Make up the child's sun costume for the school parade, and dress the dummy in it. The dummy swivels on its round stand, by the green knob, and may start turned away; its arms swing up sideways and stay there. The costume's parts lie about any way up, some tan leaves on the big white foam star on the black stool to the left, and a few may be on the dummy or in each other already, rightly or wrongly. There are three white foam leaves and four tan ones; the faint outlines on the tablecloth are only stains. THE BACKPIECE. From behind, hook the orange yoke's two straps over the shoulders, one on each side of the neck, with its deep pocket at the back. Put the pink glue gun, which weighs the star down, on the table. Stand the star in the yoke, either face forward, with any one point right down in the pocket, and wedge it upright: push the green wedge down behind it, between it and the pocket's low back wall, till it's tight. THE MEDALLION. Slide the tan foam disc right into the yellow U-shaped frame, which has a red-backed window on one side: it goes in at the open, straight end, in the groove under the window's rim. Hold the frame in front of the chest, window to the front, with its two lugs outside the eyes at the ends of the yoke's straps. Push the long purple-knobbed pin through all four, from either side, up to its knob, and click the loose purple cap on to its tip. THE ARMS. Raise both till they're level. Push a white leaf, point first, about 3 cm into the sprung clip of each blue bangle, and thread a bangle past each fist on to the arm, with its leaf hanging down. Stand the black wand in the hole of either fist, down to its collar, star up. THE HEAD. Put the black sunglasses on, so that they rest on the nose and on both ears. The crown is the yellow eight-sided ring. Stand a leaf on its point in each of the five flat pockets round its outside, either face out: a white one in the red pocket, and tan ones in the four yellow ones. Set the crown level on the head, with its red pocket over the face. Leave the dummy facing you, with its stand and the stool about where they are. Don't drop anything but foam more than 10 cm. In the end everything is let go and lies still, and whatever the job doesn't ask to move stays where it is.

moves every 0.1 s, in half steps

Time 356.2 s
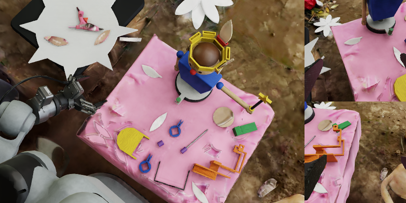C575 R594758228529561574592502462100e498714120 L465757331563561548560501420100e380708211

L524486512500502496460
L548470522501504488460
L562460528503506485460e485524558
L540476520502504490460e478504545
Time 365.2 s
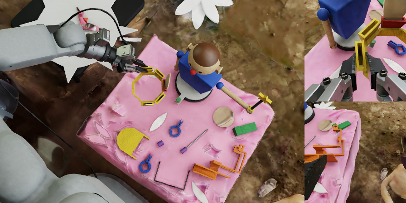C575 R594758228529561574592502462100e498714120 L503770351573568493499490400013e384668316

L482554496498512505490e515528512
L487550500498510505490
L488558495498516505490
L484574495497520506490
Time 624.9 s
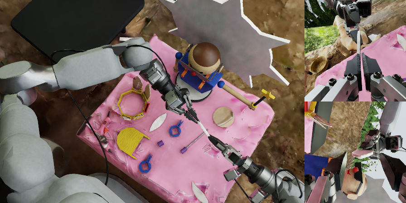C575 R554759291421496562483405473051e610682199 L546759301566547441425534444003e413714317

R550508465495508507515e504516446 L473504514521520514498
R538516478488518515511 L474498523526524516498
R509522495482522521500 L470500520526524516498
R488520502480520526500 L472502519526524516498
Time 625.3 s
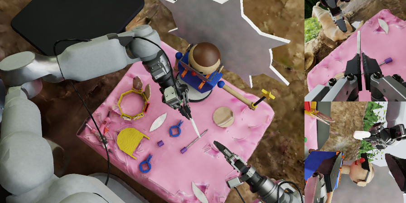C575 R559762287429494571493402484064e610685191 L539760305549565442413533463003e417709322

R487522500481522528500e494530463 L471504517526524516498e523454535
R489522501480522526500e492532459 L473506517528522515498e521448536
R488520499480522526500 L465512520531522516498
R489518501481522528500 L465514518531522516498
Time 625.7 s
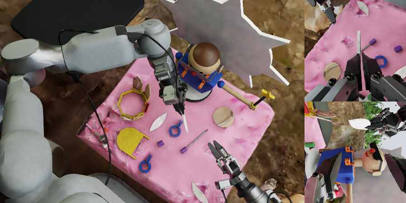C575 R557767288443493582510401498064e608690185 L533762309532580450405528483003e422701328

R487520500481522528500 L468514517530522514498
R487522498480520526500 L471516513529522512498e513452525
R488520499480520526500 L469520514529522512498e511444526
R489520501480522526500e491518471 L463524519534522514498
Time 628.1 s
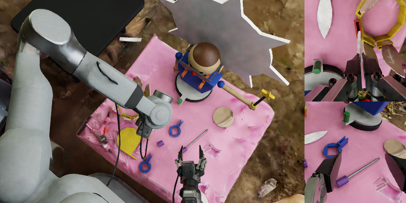C575 R544794287510549587597477502064e599709174 L506790326497594535411482541003e439677338

R493510504489512517500
R493504504494506510500
R496504502495506507500 Le516474505
R494508501492510511500 Le521468505
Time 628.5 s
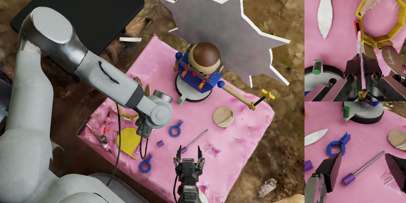C575 R543795287510554583599483498064e599710175 L506790326497594534410482541003e440675339

R493508504491510514500
R493508504491510514500
R497506504495506507500e493510495
Re494508492 Le512482501
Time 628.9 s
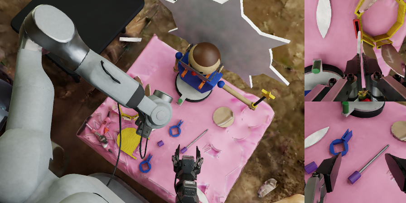C575 R541797288511560580599491493064e598712175 L506790326497594535411482541003e441673339

Le512482501
hold
hold
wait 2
L498504501497494495498
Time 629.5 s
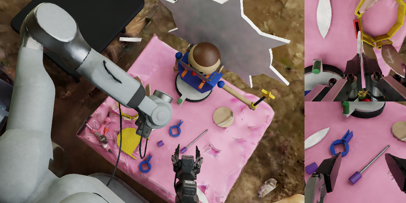C575 R541797288511560580599491493064e597712175 L506790326497594534410483541003e442671339

L497508504497486490498
L492510506496482488498
L496510505494484488498
L495504503496490493498
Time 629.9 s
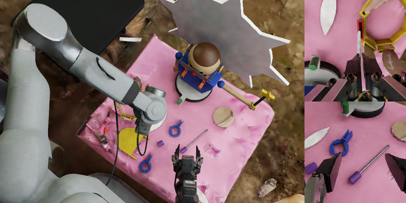C575 R541797288511560580599491493064e597712175 L505791327501595531406491532003e437672339

Le498494501
Le505492502
hold
hold
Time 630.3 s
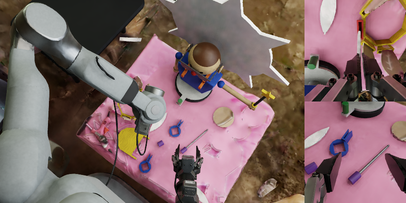C575 R541797288511560580599491493064e597712175 L505791327501595531405491531003e437671339

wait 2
L500504500
L498506501
L496510502
L496512502
L496512502
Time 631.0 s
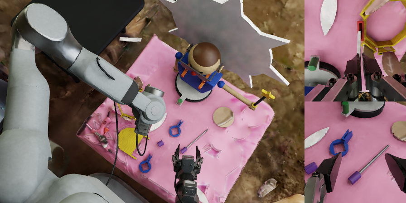C575 R541797288511560580599491493064e597712175 L506793327502595531405492531003e437671339

L500500500
L500500500500500500498
hold
hold
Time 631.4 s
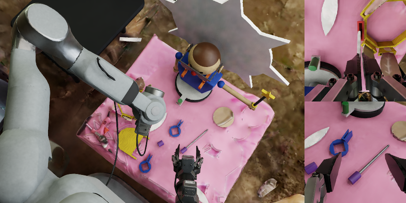C575 R541797288511560580599491493064e597712175 L506793327502595531405492532003e437672339

hold
L496498502
L493496504501502502498
L493496504
L495498503
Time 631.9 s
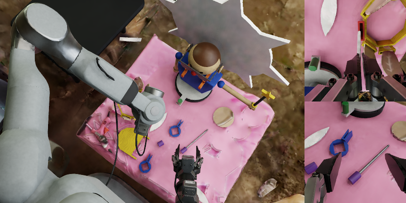C575 R541797288511560580599491493064e597712175 L505792327502595531406492533003e437671339

L495498503
L495498503
L496500502
L496500502
L496500502
L497500504
L497500504
L496500502
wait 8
L498500501499498498498
hold
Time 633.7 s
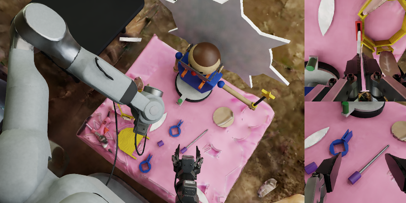C575 R541797288511560580599491493064e597712175 L504792327502595532406491532003e436671339

L501502502
L504506498
L502510499
L500510500
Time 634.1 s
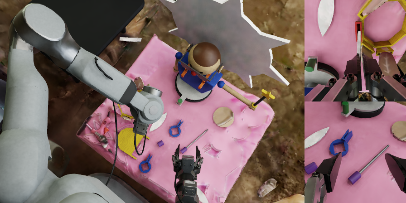C575 R541797288511560580599491493064e597712175 L504793327502595531405492532003e436672339

L500512500
L502514499
L502514499
L503514501
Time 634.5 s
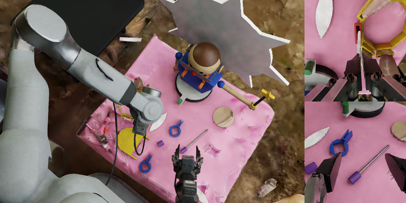C575 R541797288511560580599491493064e597712175 L504795327502595531405492531003e436673339

L503514501
L500514500
L502514499
L502514499
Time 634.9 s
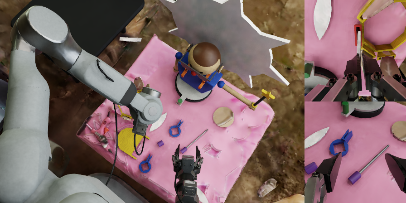C575 R541797288511560580599491493064e597712175 L503797328502595531405492531003e436674339

L500500500
L500500500
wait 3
L502506499
L503510496500498500498
L503510496
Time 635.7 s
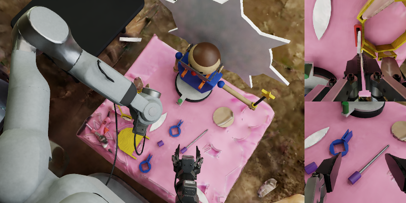C575 R541797288511560580599491493064e597712175 L503798328502595532405492531003e437674339

L503508496500498500531
L503504496500500500531
L503502496500500500524
L502500499500500500508
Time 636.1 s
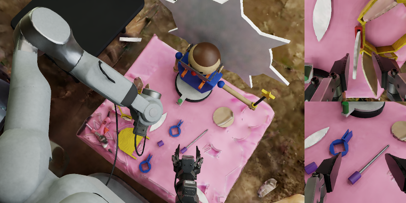C575 R541797288511560580599491493064e597712175 L503799328502595532405492530031e438675339

hold
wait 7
L499520494503500505500
L497538490507502510500
L494548489508502511500
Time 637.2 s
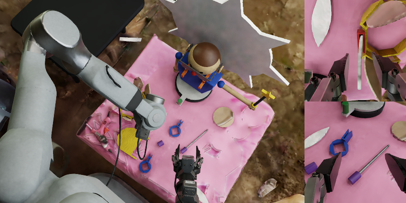C575 R541797288511560580599491493064e597712175 L504804326498594535406487531032e443678338

L491546496507502510500
L494540505505500504500
L494534510
L496520509500500500468
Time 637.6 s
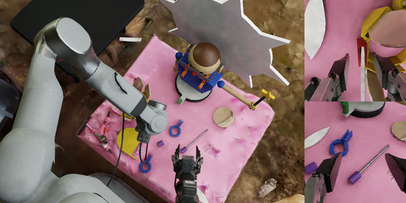C575 R541797288511560580599491493064e597712175 L503810327495593537406483530032e448683337

L497506504500500500468
L501500502500500500478
L501500502502500499488
L501500502502500499488
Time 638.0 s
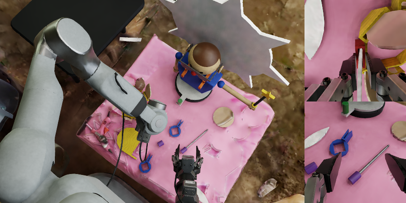C575 R541797288511560580599491493064e597712175 L503811327495593537406483530013e448683337

L500500500500500500488
L499482498
L499466498
L501454502
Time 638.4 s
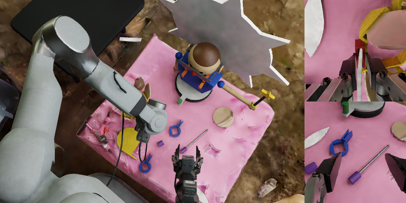C575 R541797288511560580599491493064e597712175 L502808327495593537406483530013e447681338

L504452503
L503468501
L503486501
hold
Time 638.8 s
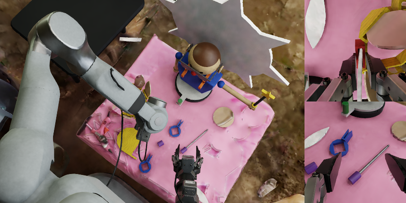C575 R541797288511560580599491493064e597712175 L502803327495593537406483530013e445677338

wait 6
L506454499500512500490
L512408501500522500490
L519384501502528499490
L517384498501530497490
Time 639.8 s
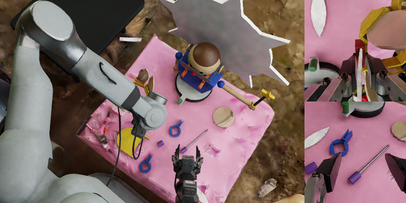C575 R541797288511560580599491493064e597712175 L504786327500593537412482545013e440667339

L516396496499534498490
L512406496499538498490
L509426495501538497490
L505440493501538497490
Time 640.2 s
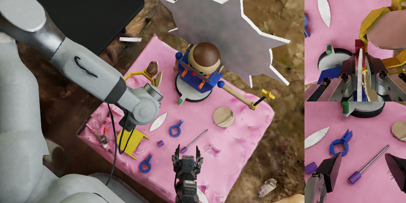C575 R541797288511560580599491493064e597712175 L506768327511593536427483566013e430655338

L500452491500538500490e454458486
L501452493500538500490e449464484
L499452494500538500490
L501452493500538500490
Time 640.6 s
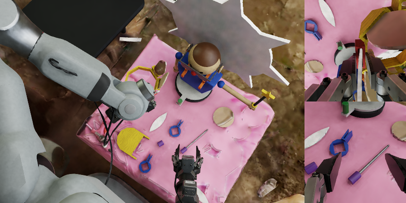C575 R541797288511560580599491493064e597712175 L507759325520593531449483584013e419649334

L502450495500536500490
L503448494500536500490
L510440497499536498490
L517432498499538498490
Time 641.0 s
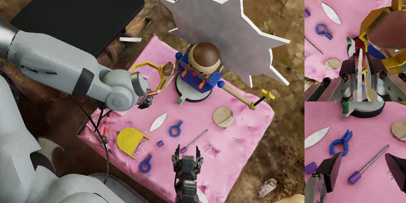C575 R541797288511560580599491493064e597712175 L508748323528593523474484595013e409643329

L529420503501538497490e499380460
L531414508502536499490
L532406526505534502490
L539408527503534501490e528380438
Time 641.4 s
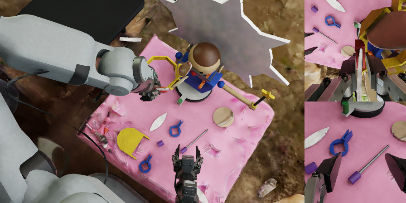C575 R541797288511560580599491493064e597712175 L515731322534593513502485599013e411621321

L545426535504536500490e532418458
L549442542504536500490
L554472544501534502490
L563488548500534500490e574466500
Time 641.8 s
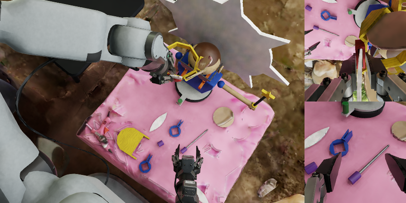C575 R541797288511560580599491493064e597712175 L524722328536593506526483595013e416611316

L539500532500520500490e562462490
L529510539501516502490
L535516536499522503490
L537518541501522502490
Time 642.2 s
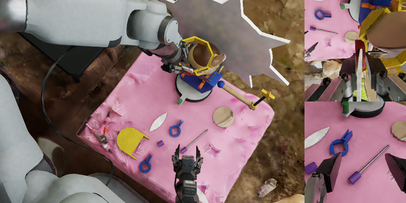C575 R541797288511560580599491493064e597712175 L534723335537593499544484588013e429607317

L522512525500512500490
L518508518500508500490e533498503
L522508516498512501490e535498502
L517510520499512503490
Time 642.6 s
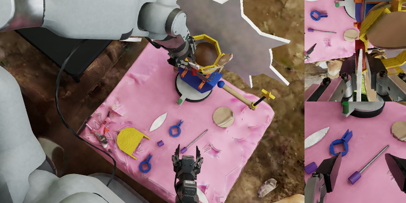C575 R541797288511560580599491493064e597712175 L538724338537593495551484584013e436607318

L513510520501508502490
L512508514500506500490
L510506511500506500490
L509506509500506500490
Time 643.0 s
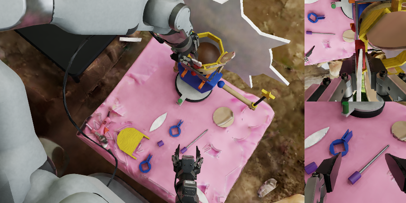C575 R541797288511560580599491493064e597712175 L540726341537593494555483582013e439609320

L511504508501506502490
L511504508499506503490
L510502506
L505502504
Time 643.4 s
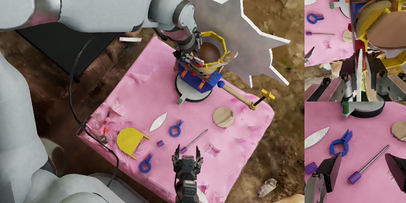C575 R541797288511560580599491493064e597712175 L542726342536593493558484580013e441609320

hold
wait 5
L500506500
L502512499
L503514501
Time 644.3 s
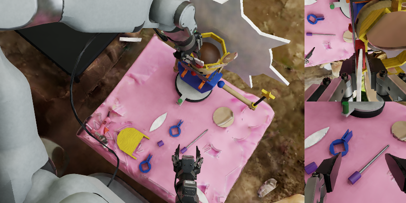C575 R541797288511560580599491493064e597712175 L542728342535593492558485580013e442610321

L501512502
L501508502
L501508502
L500512500
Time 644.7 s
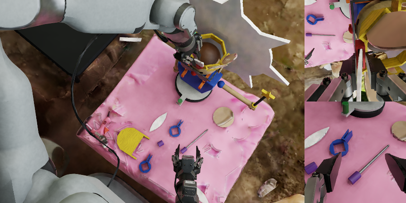C575 R541797288511560580599491493064e597712175 L542729342535593492558484580013e443611321

L500514500
L500514500
L499510498
L500512500
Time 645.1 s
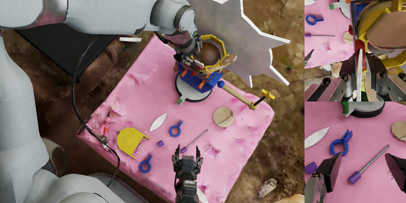C575 R541797288511560580599491493064e597712175 L543731342535593493558484580013e444612322

L500514500
L497516499
L498514501
L497510499
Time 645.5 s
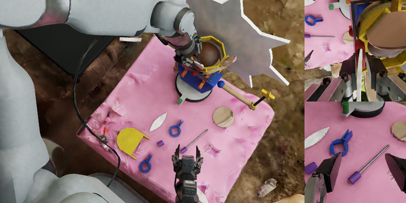C575 R541797288511560580599491493064e597712175 L543734342536593492558484580013e444613323

L497512499
L498514501
L497514499
L500500500
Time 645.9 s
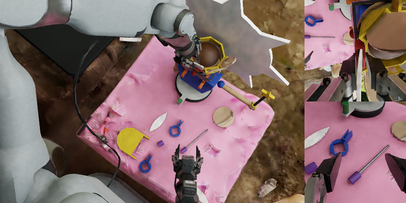C575 R541797288511560580599491493064e597712175 L543735342535593492558484580013e445613323

L500500500
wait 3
L498502501
L498504501498500496490
L496506502
L496506502498500496490
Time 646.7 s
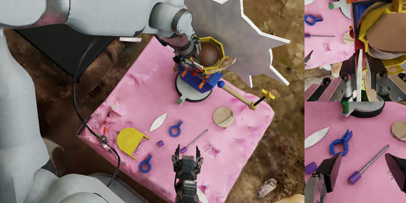C575 R541797288511560580599491493064e597713175 L542735342537593492558484580013e444614324

R476508483504498500500 L498506501499502498517
R450518470509496500500 L498504501499500498517
R440528463505494502500 L496504502500500500515
R440528463505494502500 L490484503500500500505
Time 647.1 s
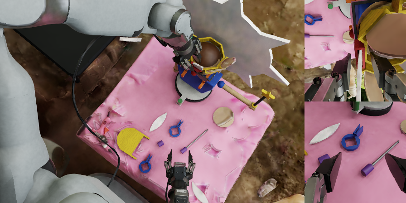C575 R533800283509555583599491495064e594716174 L542735342538592491559484579028e443614324

R441524465510494502500e469534480 L482468505
R443526464508494503500e468532478 L483464507
R447528462507494501500 L478452505
R442524467509494500500 L471440504
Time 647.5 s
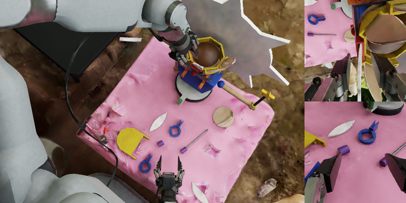C575 R523803277505548587600492498064e589722171 L539727342537592491559484579028e438611321

R443528464507494501500 L473438509
R443526464507494501500 L467468493499490498521
R440526463509494500500 L458492475499482498521
R443524464507494501500e460530480 L457504466497484499515
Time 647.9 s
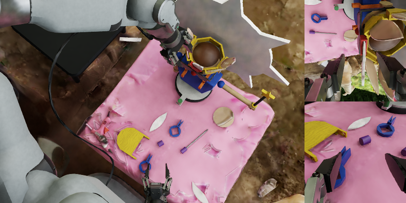C575 R512807271502542591600492502064e582728170 L533721341539592494552483584046e428608318

R448524466505494502500e461528477 L463520459496482497505e445516499
R452524469507496501500 L463538456496476497500e446524505
R447522471509494500500 L461550443494476497500
R463518476504496500500 L473534458495486498500
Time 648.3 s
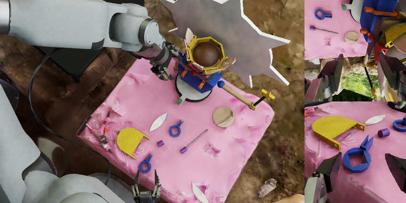C575 R502811265498537593600492505064e576733168 L526728333542591498538484591049e419612318

R485510488 L472538460496486500500
R495502498 L474546464496478497500e488510502
R495498503 L464558449495476498500e487512505
R496498502 L473540465496486500500
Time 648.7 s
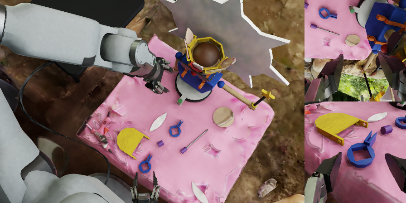C575 R502812264498537593599491506064e575733167 L522736327544590503524485596049e416614319

R496498500 L475542466496486500500
R496498500 L478552471496478497500e503518514
R496498502 L470566455493476499500e507524519
R496498502 L470568459493476499500
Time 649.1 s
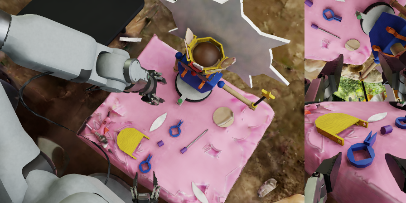C575 R502812264498537593599491506064e575733167 L518745322545589509508486599049e417619322

R496498500 L474570459495476498500
R496498500 L475570461495476498500
R496498500 L477570460492476497500
R496498502 L480572465492474497500
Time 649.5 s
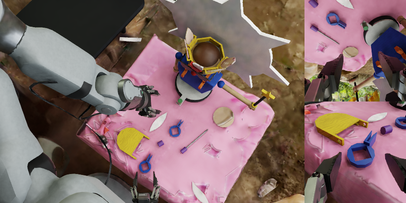C575 R502812264498537593599491506064e575733167 L514759317546588515489489599049e421628328

R496498502 L481572467495474498500
R496498500 L483572468495476498500
R496498500 L486574469493476499500e533580533
L487576475493476499500e531586529
